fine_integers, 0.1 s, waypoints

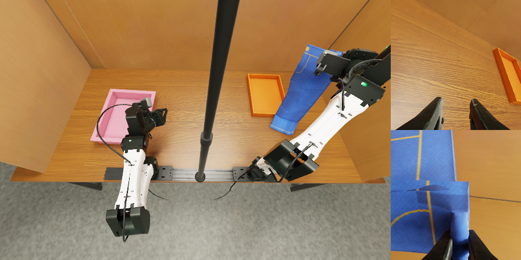R 305 -457 487, 94 -26 -23, 23 -3 97, 12. L 248 193 216, 83 -41 -37, -13 -79 59, 25. Camera -177 48 854, 46 -1 -89, 1 -100 2
30513,-45730,48697,14920,11734,8911,1153,24830,19321,21633,21753,2567,12462,2503

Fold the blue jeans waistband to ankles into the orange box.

31192,-45792,53223,11854,13429,10036,0,24811,19330,21644,21794,2610,12386,2556
